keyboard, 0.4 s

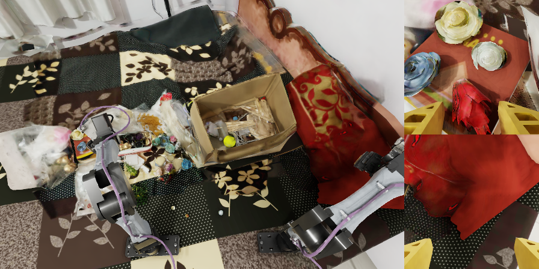R 538 697 287, 35 86 38, 72 1 -69, 69. L -462 839 491, -65 66 37, 51 1 86, 43. Camera 951, -2 85 53, 100 2 0

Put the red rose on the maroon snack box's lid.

R> x1 L> d9 r50 s17 k3 l7
